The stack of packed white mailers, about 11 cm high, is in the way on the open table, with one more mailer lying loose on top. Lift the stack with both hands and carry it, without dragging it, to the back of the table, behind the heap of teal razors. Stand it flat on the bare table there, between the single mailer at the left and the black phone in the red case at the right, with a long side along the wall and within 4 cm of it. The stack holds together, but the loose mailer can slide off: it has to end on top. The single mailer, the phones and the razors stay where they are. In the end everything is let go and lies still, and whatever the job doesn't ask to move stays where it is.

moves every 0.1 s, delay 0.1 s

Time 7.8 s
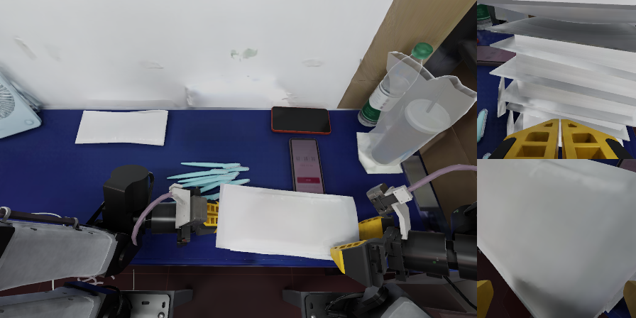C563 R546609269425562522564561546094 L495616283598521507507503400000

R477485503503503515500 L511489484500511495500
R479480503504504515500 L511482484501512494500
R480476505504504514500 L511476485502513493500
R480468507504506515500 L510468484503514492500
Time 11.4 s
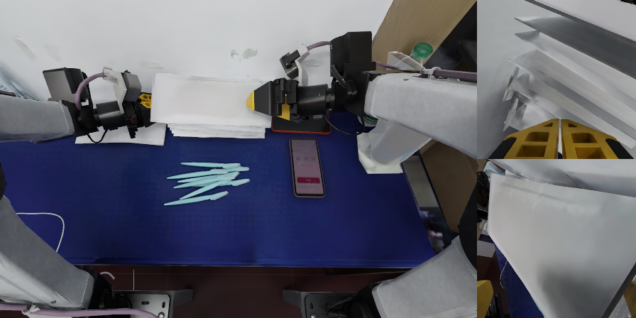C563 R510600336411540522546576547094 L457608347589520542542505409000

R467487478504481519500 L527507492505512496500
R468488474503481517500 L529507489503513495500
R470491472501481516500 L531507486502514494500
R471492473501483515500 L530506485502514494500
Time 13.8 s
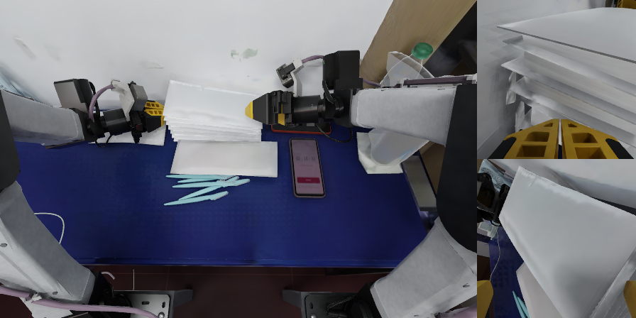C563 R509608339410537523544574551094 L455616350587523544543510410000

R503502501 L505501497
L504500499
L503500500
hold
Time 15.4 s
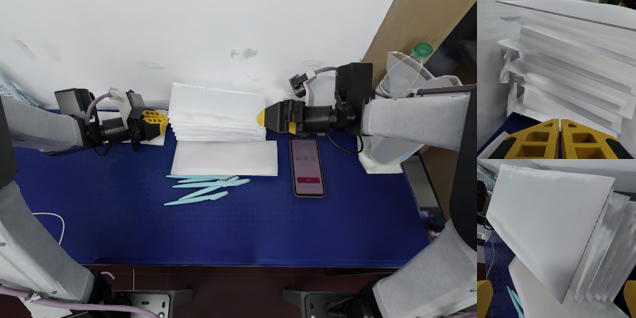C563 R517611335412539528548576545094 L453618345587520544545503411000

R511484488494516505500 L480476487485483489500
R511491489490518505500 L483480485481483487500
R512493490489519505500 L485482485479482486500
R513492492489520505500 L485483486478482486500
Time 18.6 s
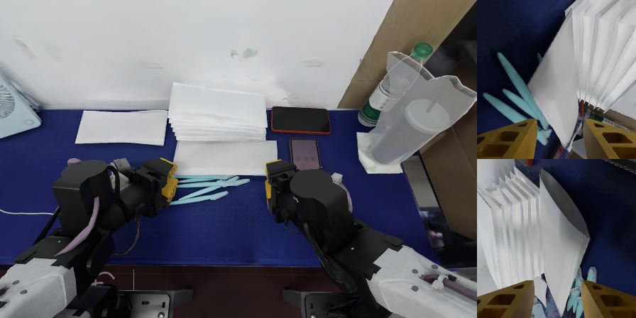C563 R516617304466554577505583445033 L465619303544552573516415551032

R508504499499513502500 L488503502495485498500
R508503500500512501500 L486502503497486499500
R509501502501510500500 L485500505499488500500
R509499503501508500500 L484498506501490501500
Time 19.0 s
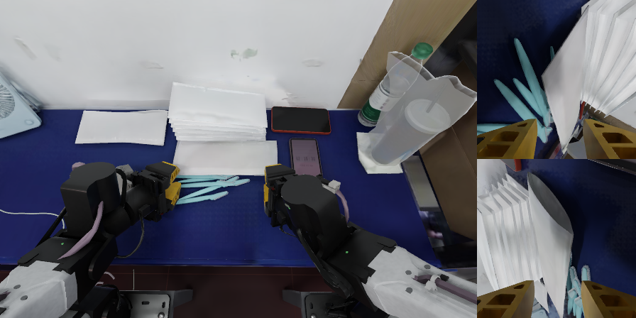C563 R516619303469555578500582442033 L466621302543555572510418557032

R508499503502507499500 L485498506501491502500
R507498503502506499500 L485498506502491503500
R507497504502506499500 L485498506502491503500
R506497503502505500500 L487498505502493503500
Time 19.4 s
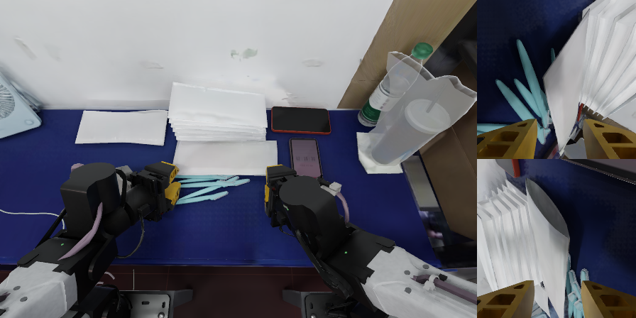C563 R517619303472556578499581442033 L465621302541555573508419557032

R504498502502503500500 L491499503501495502500
R502498501 L494500502500497501500
L496500501
R499498501
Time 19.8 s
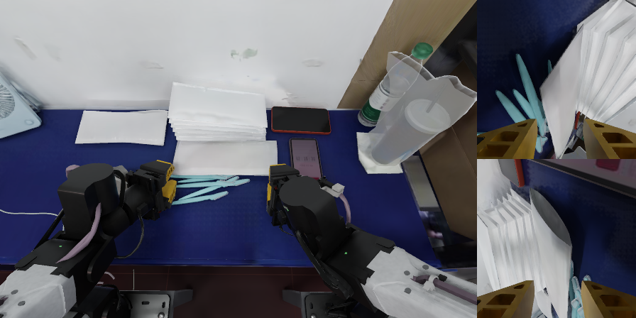C563 R519619304475555580497582443033 L463620303536555575507418557032

R499498500
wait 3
R498505506496499499510
R497510511492499499510
R495509511493498499505
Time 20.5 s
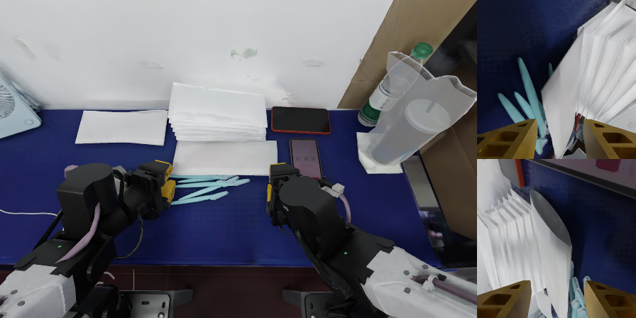C563 R519621304476556579498581442039 L462621303536555575506418557032

R492504515494498501500
R491503515495498502500
R492503516495498502500
R493502513496498502500
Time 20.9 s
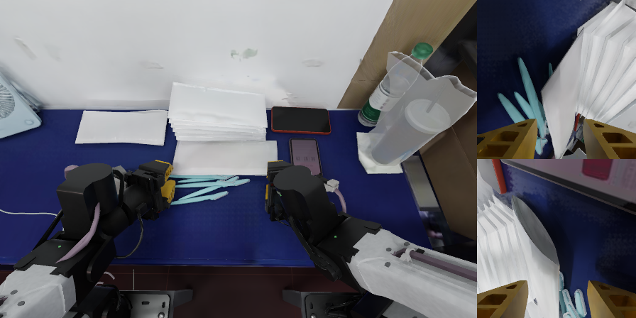C563 R518624306477563574499576436042 L462621303536555575506418557032

R493500514498498502500
R493499514
R493498515
R493497515
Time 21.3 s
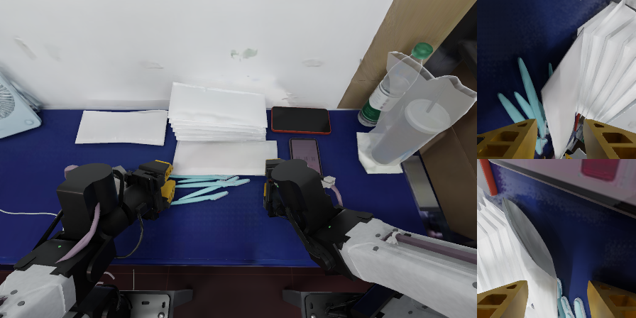C563 R517626308476565572499574433042 L462621303536555575506418557032

R493496515
R494495513
R495495511
R496495510
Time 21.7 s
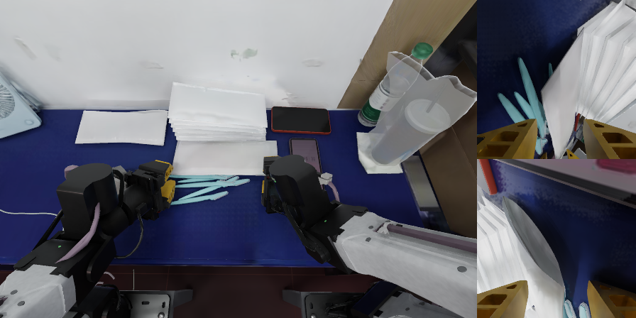C563 R517627310476565572499574433042 L462621303536555575506418557032

R497496509
R497495509
R496496509
R497496507
R498498504
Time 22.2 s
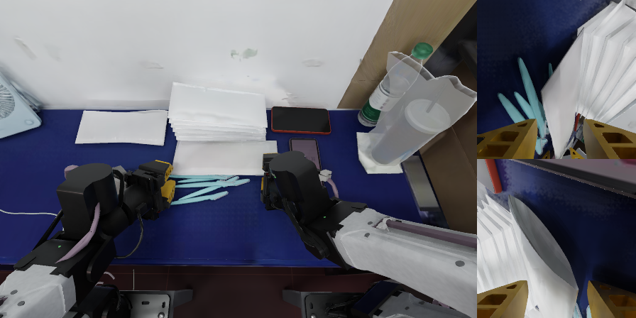C563 R516626312475564572499575433042 L462621303536555575506418557032

hold
hold
hold
hold
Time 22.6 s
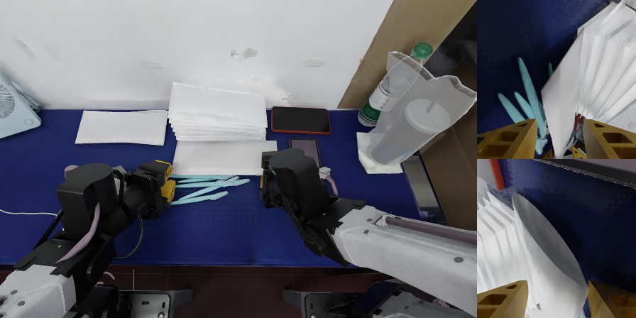C563 R515625312474564572499575434042 L462620303536555575506418557032

R500497501501501500500 L501499501502500500500
R500494501502500499500 L502498501503500500500
R500492500505500499495 L502498501505500500500
R500489499508501499495 L503500500505500499500
R501488497510501499494 L503500499504500499500
R504492492510501498494 L504501498503500499500
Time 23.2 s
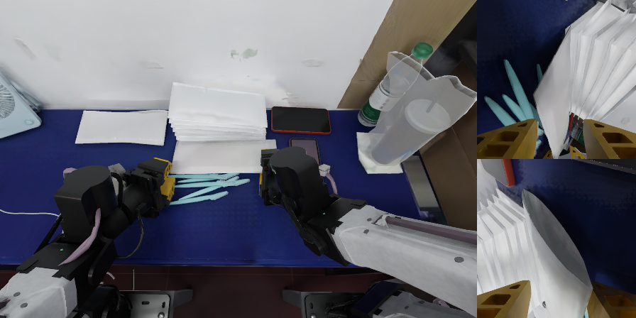C563 R515623314473560575498578437037 L462619304536550579506415552032

R506497488510501497494 L504502498
R507499487511502497494 L504501498502500498500
R507501488510502496494 L503501498
R508504489508502496494 L503503498
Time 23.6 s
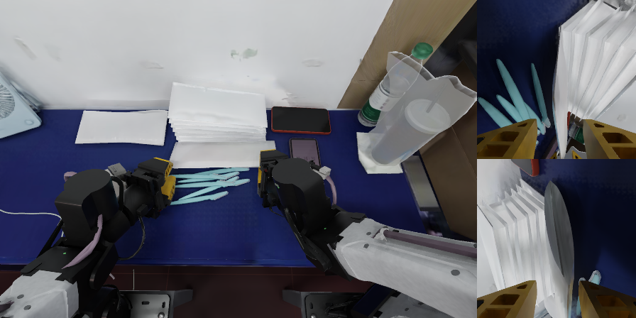C563 R514619313472548583497586449028 L463618305536547581506413548032

R509508490504502495494 L503503498
R509511490500502494494 L503502498
R507510491499502495494 L502503498
R506509492499501496494 L501502499
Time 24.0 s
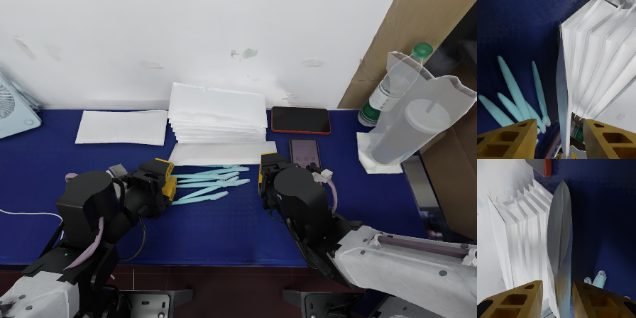C563 R514618313473543586497589454019 L463619304537547581505413548032

R506509492499501497494
R505509492499501497494
R504508493499501497495
R503504496499501498495
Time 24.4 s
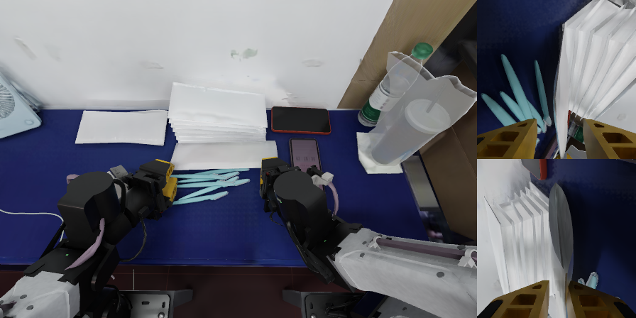C563 R515620312474544586499589454009 L464619304537547580504413549032

R502501498500501500495
hold
hold
hold
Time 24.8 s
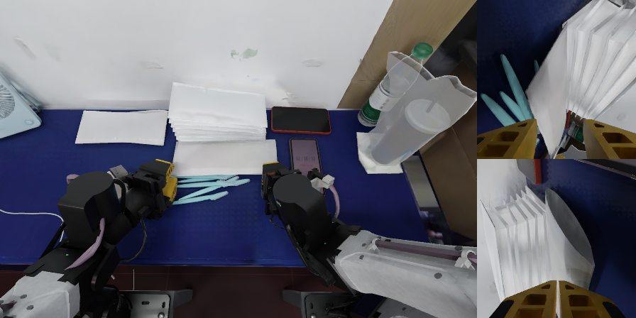C563 R516621311476545586500588453000 L464619304537547580504413549032

R499498501
hold
R501497493498498501518
R503496486496496501518
R503495484493497502530
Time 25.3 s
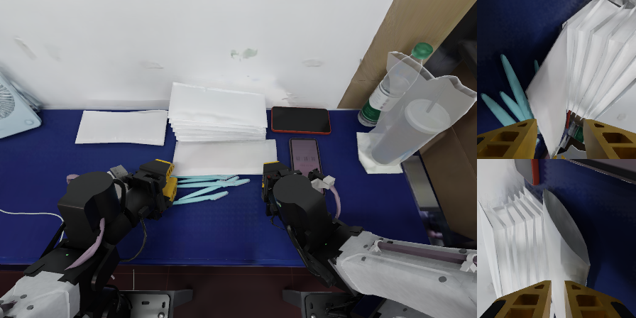C563 R517621309476547585501588452013 L464619304537547580504413549032

R500496487490497504521
R498505495487498505509
R493506504487499507500
R490503513491499507500
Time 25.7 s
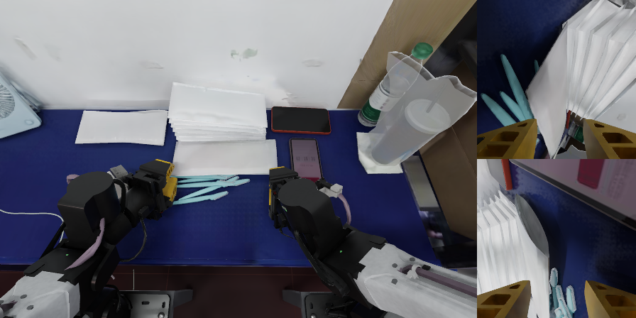C563 R520624303476559577505580441038 L464619304537547580504413549032

R489503515494499506500
R489500518497499505500
R489495520499499505500
R491494517499500504500
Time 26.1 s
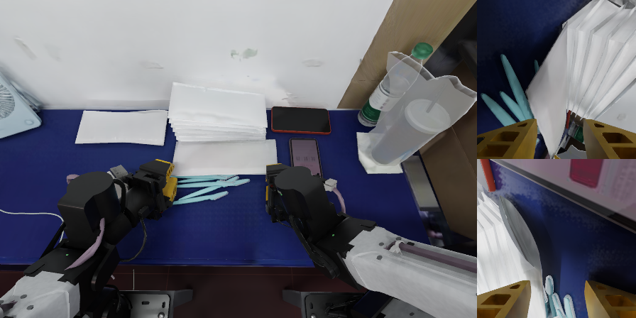C563 R518627306475563573503576435038 L464619304537547580504413549032

R493493516502499504500
R493492516505499503500
R494492515505500503500
R496494513506499501500
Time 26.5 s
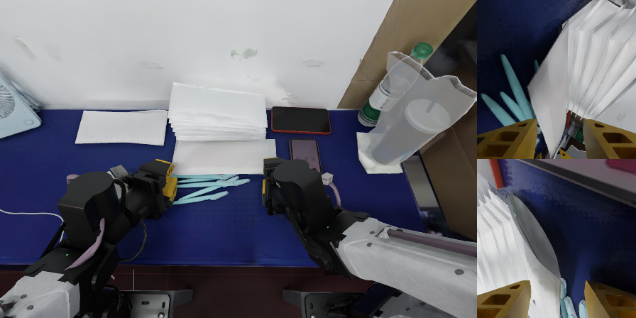C563 R516626310473561575501578437038 L464619304537547580504413549032

R496493514508499500500
R498496511507500499500
R502501507505500497500
R504502504503501497500
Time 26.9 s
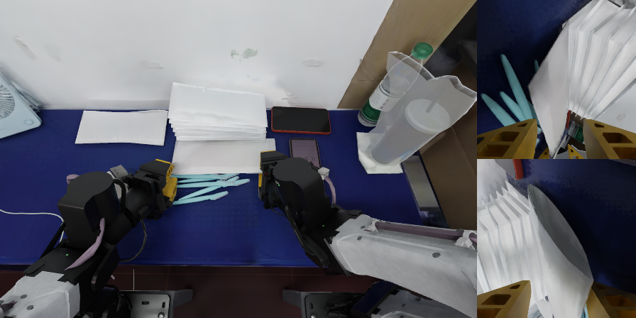C563 R514623314471553580498583444038 L464619304537547580504413549032

R504504502501501497500
R504504501
R503504501
R503503501
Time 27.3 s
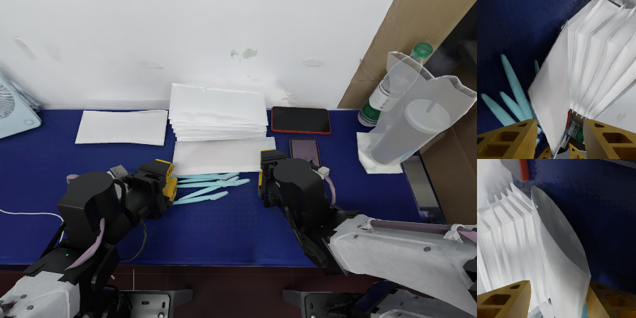C563 R514623314471551581499584446038 L464619304537547580504413549032

R503502501
R502501501
hold
R500502498495501497500
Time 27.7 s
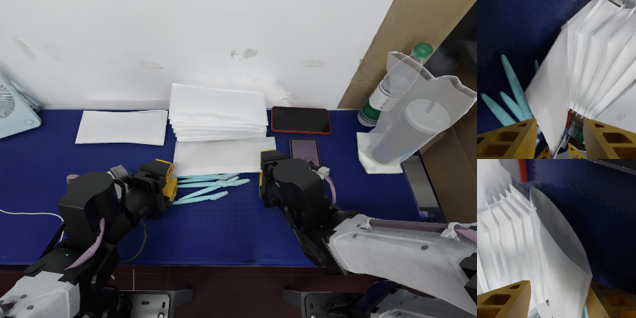C563 R515624314472552581500584446038 L464619304537547580504413549032

R500503496490502495500
R497498502489506495500
R496498505489508496500
R495496506494507500500
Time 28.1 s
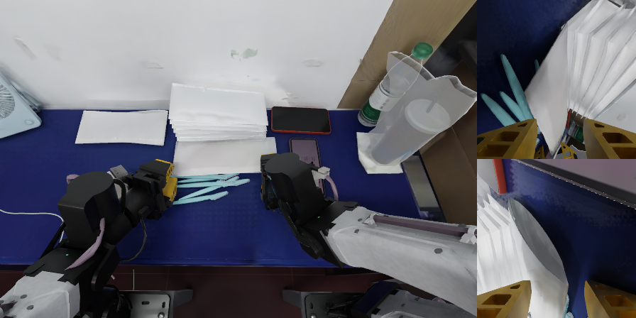C563 R517627313480565574507576435037 L464619304537547580504413549032

R494495509496507502500
R493495510496506501500
R493495511497505501500
R492494511500503503500
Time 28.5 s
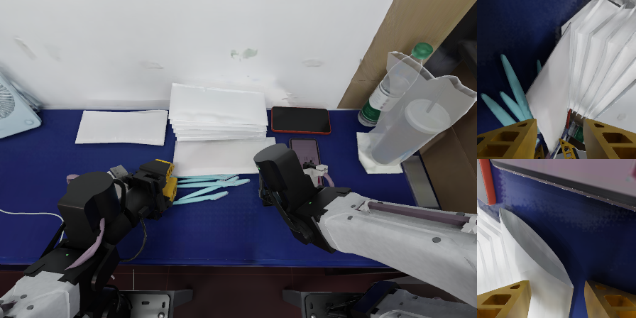C563 R517628314487571569506570429037 L464619304537547580505413549032

R493494509501502503500
R493494507501502503500
R494494506500502503500
R494494505500501503500
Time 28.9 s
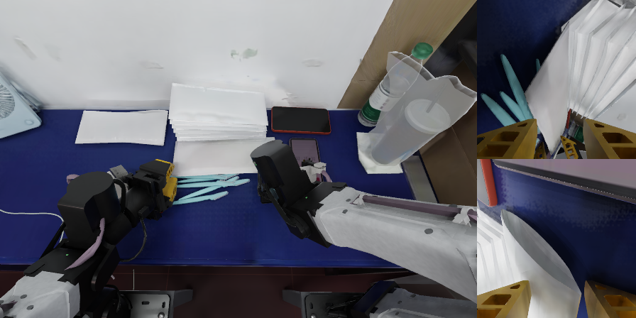C563 R516629315488571569506570429037 L464619304537547580505413549032

R494494505501501504500
R494494505501501504500
R494495505501501503500
R495495504
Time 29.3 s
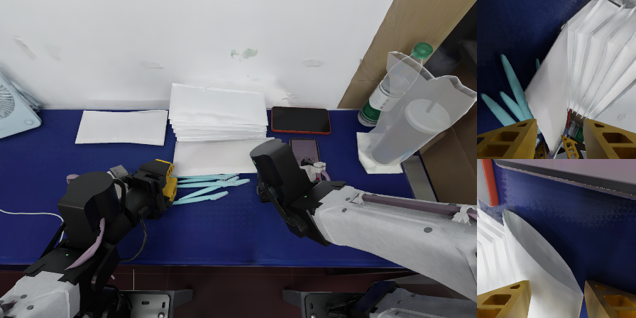C563 R516628315488571569505570429037 L464619304537547580505413549032

R497497502
R498499500
hold
hold
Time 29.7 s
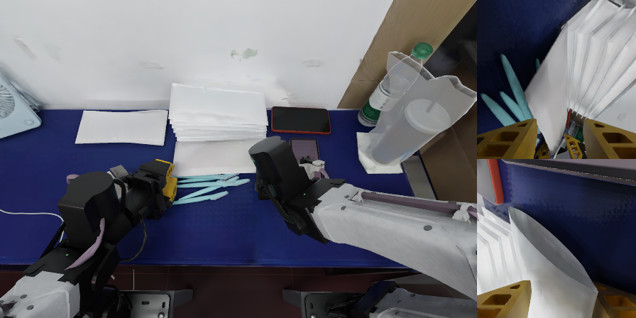C563 R515627316488570570503571429037 L464619304537547580505413549032

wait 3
R499497500502499501500
R500494500505500501500
R500492499509500500495
R504494496512500499495
R510497492513501497494
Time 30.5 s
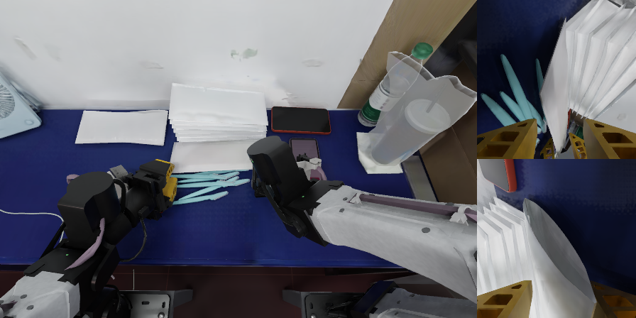C563 R512624318484564575501576435034 L464619304537547580505413549032

R513498491513502495494
R513499492513502494494
R514500493512502494494
R515506493508503492494
